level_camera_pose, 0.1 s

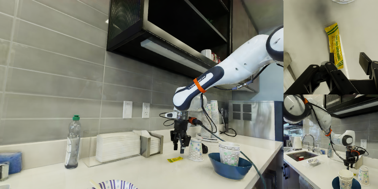R 219 227 782, -2 100 2, 45 3 -89, 44. Camera 289, -1 -8 100, 100 -7 0
R555557446498600502545503411044

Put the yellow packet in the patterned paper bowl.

R555560450500600500553500415044
